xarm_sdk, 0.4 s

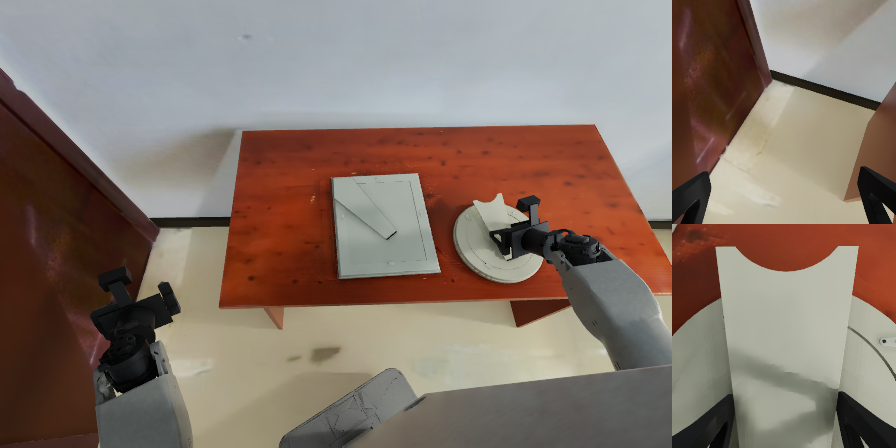R 310 -562 54, 67 -11 -73, -19 -98 -3, 63. L 551 270 149, 80 4 -60, -5 -99 -13, 89. Base. Head -30 63. Camera 185 22 823, 41 -24 -88, -49 -87 1
right.set_servo_cartesian([310.5, -561.9, 54.0, -177.3, -42.8, -13.0])
right.set_gripper_position(597)
left.set_servo_cartesian([551.1, 270.1, 149.4, -168.3, -51.9, -12.0])
left.set_gripper_position(842)
base.move(0.0, 0.0, 0.0)
head.move(-29.6, 62.9)

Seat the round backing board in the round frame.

right.set_servo_cartesian([306.1, -563.3, 51.7, -177.9, -41.8, -13.0])
right.set_gripper_position(215)
left.set_servo_cartesian([551.3, 269.8, 149.5, -168.2, -52.0, -12.1])
